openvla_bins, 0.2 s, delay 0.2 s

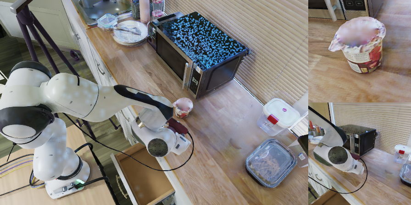R 98 127 1019, 26 -8 96, 80 57 -17, 84. Camera 983, 0 -57 -82

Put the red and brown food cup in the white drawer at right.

130 122 134 127 133 115 255
